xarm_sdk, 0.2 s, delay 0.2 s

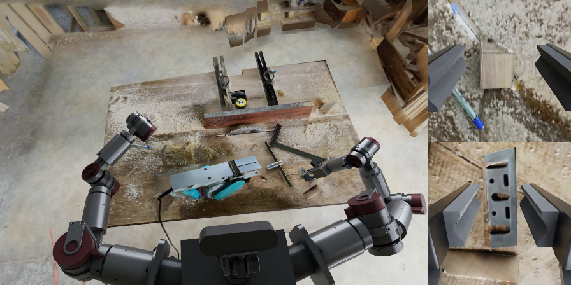R 343 -424 40, 25 16 -95, 50 -86 -1, 36. L 672 385 73, 43 18 -88, 60 -79 13, 61. Camera -88 44 1210, 49 -3 -87, -10 -99 -2
right.set_servo_cartesian([343.3, -423.5, 39.9, -179.5, -17.3, 30.1])
right.set_gripper_position(374)
left.set_servo_cartesian([671.8, 385.5, 73.4, 171.3, -26.5, 41.2])
left.set_gripper_position(632)

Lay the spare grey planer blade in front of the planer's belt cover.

right.set_servo_cartesian([344.3, -423.5, 66.1, -179.8, -17.7, 30.2])
right.set_gripper_position(0)
left.set_servo_cartesian([671.8, 385.4, 73.3, 171.4, -26.5, 41.1])
left.set_gripper_position(638)
